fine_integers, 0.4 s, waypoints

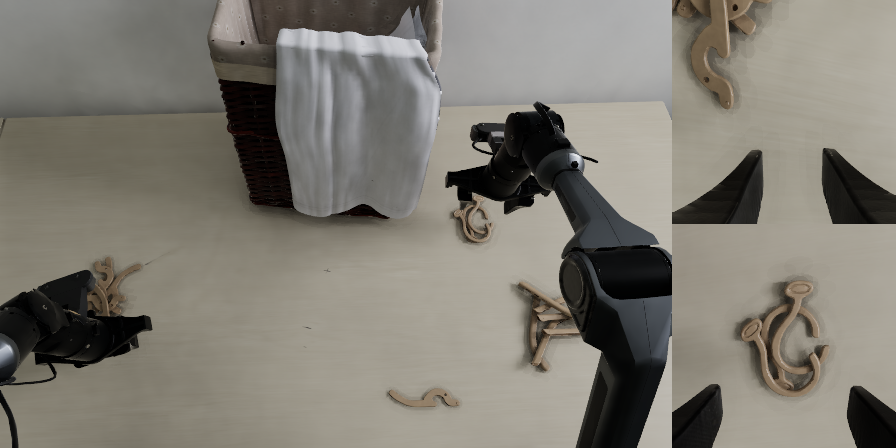R 458 -263 86, 7 1 -100, -10 -100 -1, 70. L 216 326 66, 18 -15 -97, 26 -95 19, 33. Camera -2 3 855, 48 -1 -88, 0 -100 1
45843,-26306,8605,-31269,1536,-1048,7017,21617,32572,6562,29337,4088,2336,3294

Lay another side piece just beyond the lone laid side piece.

45844,-26312,8596,-31273,1528,-1049,7004,22498,37868,6561,27872,8429,1777,3424
